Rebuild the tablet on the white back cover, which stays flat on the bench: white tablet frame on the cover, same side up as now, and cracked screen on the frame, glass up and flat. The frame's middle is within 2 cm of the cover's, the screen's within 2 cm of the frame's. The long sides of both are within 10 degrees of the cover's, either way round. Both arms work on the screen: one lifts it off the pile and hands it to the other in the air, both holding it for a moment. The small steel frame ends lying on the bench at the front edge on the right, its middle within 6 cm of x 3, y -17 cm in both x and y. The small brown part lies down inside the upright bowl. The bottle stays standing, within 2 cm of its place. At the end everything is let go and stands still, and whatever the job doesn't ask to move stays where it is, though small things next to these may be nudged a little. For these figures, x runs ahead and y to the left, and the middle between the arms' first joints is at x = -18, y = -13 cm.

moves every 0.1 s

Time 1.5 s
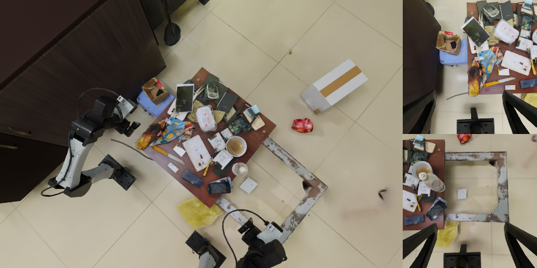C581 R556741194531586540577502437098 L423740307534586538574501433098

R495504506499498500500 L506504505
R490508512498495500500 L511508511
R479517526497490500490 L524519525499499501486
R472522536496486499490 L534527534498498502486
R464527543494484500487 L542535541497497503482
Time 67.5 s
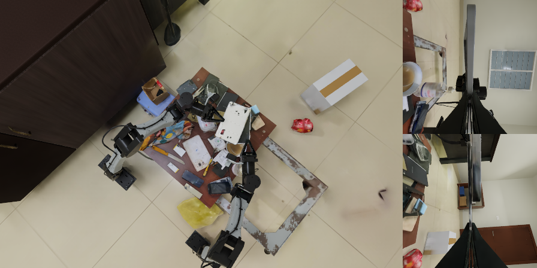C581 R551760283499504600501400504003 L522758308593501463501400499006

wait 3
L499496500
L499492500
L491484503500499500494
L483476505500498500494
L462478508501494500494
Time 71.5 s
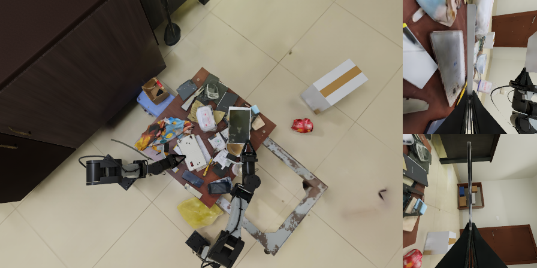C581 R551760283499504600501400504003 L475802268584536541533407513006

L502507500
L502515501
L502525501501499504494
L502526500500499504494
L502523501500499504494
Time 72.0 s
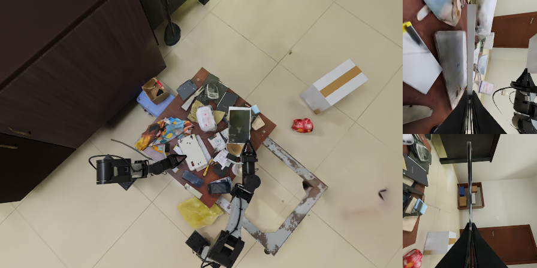C581 R551760283499504600501400504003 L475806268584535542532406513006

L505514502
L509509501
L512505501
L515503501
L514504502
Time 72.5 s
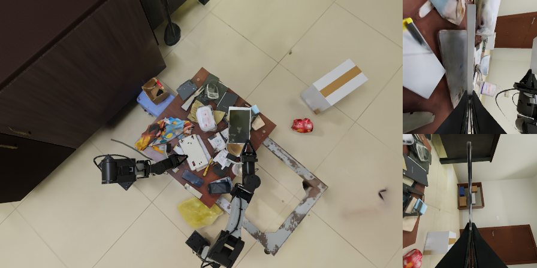C581 R551760283499504600501400504003 L477808268584535542533406513006

L514504502
L512505501
L511505501
L509505501
L508506500
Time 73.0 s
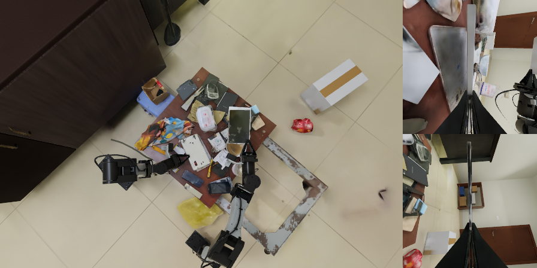C581 R551760283499504600501400504003 L479808269584535542532406513006

L507506500
L506506500
L506505500
L506505500
L505504500
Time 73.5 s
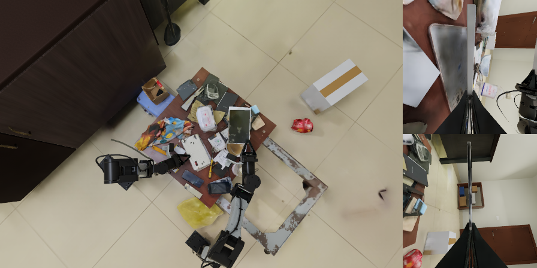C581 R551760283499504600501400504003 L480809269583536542533407513006

L503502500
L502501500
hold
hold
hold
L500501499500501501514
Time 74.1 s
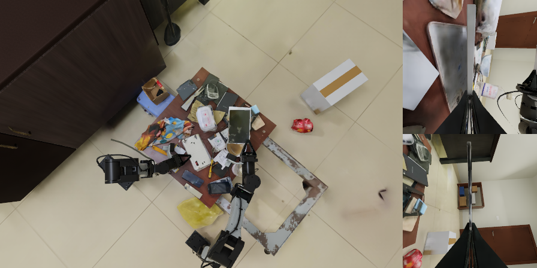C581 R551760283499504600501400504003 L481809269583536542534407513008

L500501500500501501511
L500501500498501505517
L501501500497501508509
L503493501495500508510
L507485503494499506506
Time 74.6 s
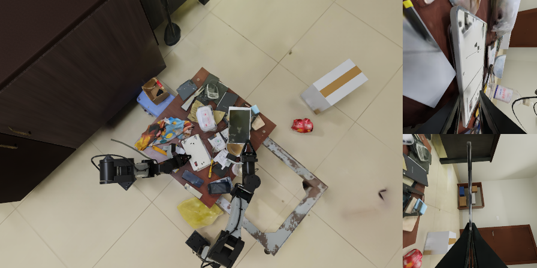C581 R551760283499504600501400504003 L480814268576551539549414516030

L507485503493499507507
L507487503492499507500
L508487503493499506500
L507488502493499505500
L503488500495499501500
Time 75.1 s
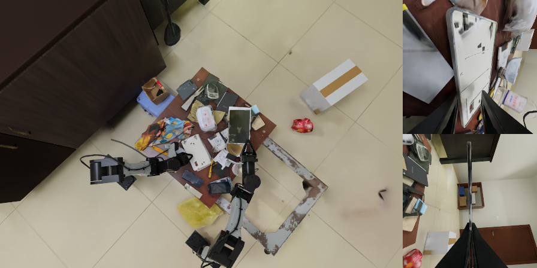C581 R551760283499504600501400504003 L481813269566567535564426522035

L500487499497499497500
L493489497498499496500
L485491495499499497500
L477492492
L472494491
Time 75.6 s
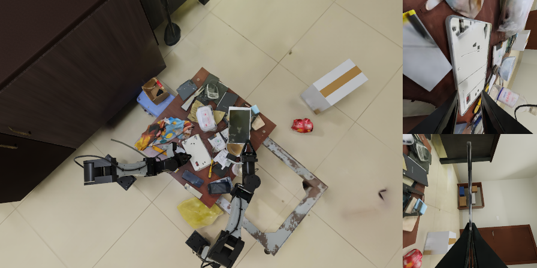C581 R551760283499504600501400504003 L478809267568565533561424524035

L477488492
L482484496
L486465499
L489450501501499497500
L505432515504505484500
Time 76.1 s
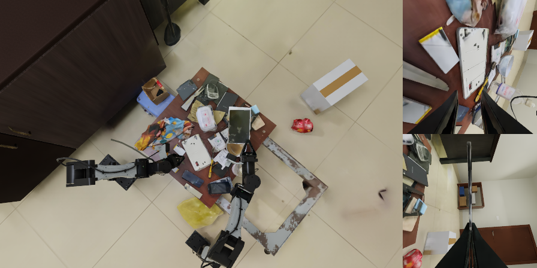C581 R551760283499504600501400504003 L472799266567567533562426524035

L517425528506510475500
L518435538508517473500
L520441537510523473500
L527445532510527474500
L535452527510529476500
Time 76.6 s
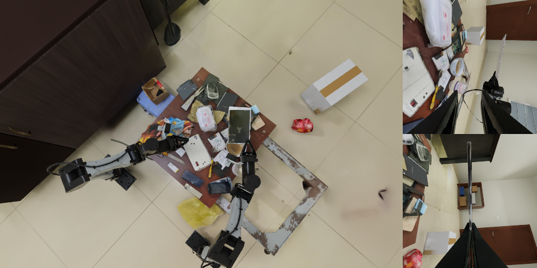C581 R551760283499504600501400504003 L481772288591529528528404509035

L549462522507529479500
L557470519505527482500
L561478514502524486500
L560482513501520488500
L555486505499513492500
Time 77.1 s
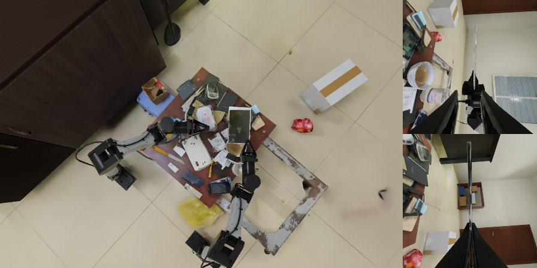C581 R551760283499504600501400504003 L507761300600505504505400498035

L551490499499508496500
L539492495499505498500
L531495492499503499500
L516499496
L508502499
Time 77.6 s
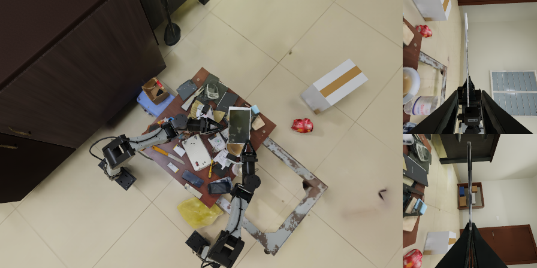C581 R551760283499504600501400504003 L520758300600501497501400497035

L503503500
L503503500
L503503500
L503503499
L502503499
L501501499
hold
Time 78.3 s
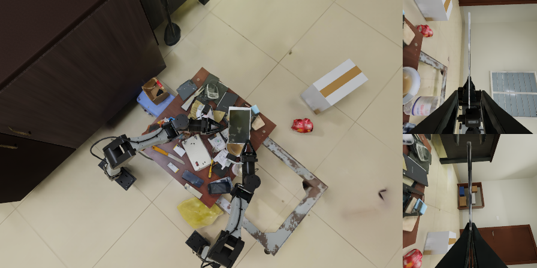C581 R551760283499504600501400504003 L520759300600502498502400498035

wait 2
L503500500
L506500500
L513500499
L518501498
L521501498500500500491
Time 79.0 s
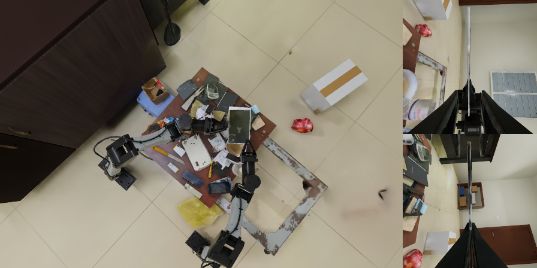C581 R551760283499504600501400504003 L525759299600502497502400499033

L521501499500500500491
L516501500500500500493
L511500501
L505500501500499500474
L502499501500499500475
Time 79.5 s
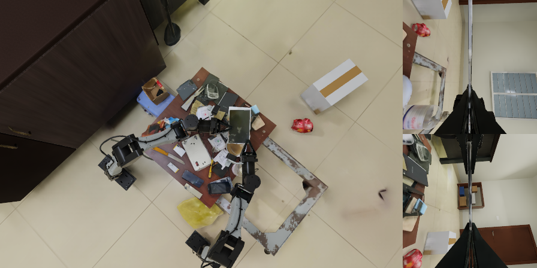C581 R551760283499504600501400505003 L531759299600502497502400499004

L501500501500500500494
hold
hold
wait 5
R500500500500500499527
R500500500500500500527
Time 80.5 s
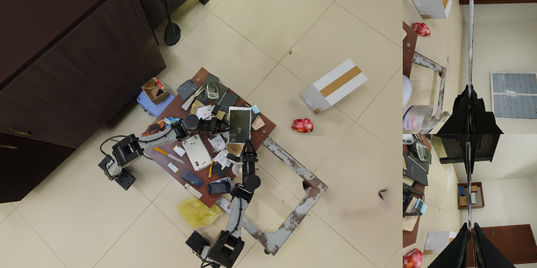C581 R552760282499505600502400505019 L531760299600502497502400499003

R500500500500500500518
L499497500
L499496499
L499497499
L499497499
L499497500
R500500494 L499497500
R500500488 L499497499
R499500471 L493498500500499500498
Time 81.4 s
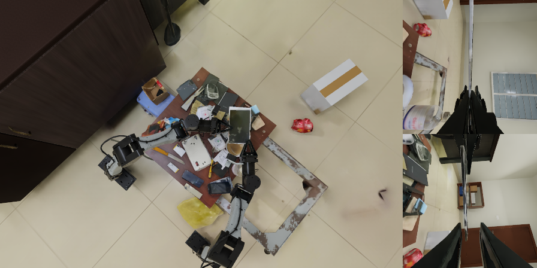C581 R551760281499504600501400504028 L531760299600503497503400499003

R500500456 L487498501
R502497442496503500505 L470501502500497501498
R502494435494506500505 L455502501500496502498
R503491427491509500509 L441504498501492503498
R505489424490512500508 L434507495501489503498
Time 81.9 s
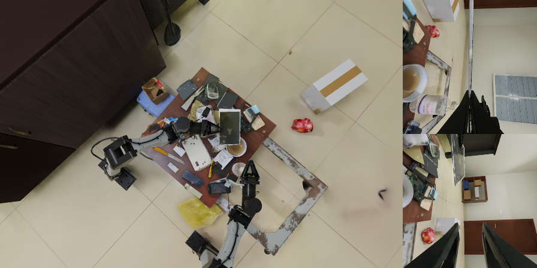C581 R553756255508513599504401513037 L518764297600507502507400500003

R507490425490513500510 L431516488501487505498
R507491428490513500507 L430524485500485507498
R506498445491511500506 L434532480500482509498
R505502461493508499500 L439535475499480510498
R504510480495504500500 L452540466498478513498
